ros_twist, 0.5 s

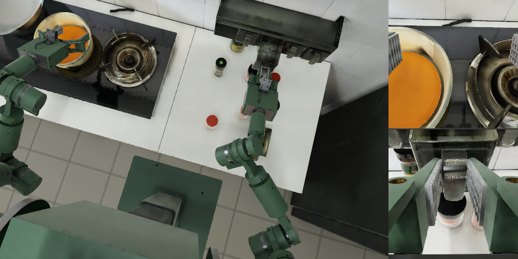R 668 -231 244, 83 -1 -56, -1 -100 0, 21. L 619 415 258, 76 -1 -65, 1 -100 3, 85. Base. Camera 275 -100 1135, 15 4 -99, 27 -96 0

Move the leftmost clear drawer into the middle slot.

right_twist: {linear: {x: 0.044, y: 0.001, z: 0.007}, angular: {x: 0.00, y: 0.04, z: 0.00}}
right_gripper: {position: 0.009}
left_twist: {linear: {x: 0.000, y: 0.000, z: 0.000}, angular: {x: 0.00, y: 0.00, z: 0.00}}
left_gripper: {position: 0.085}
cmd_vel: {linear: {x: 0.000, y: 0.000}, angular: {z: 0.000}}
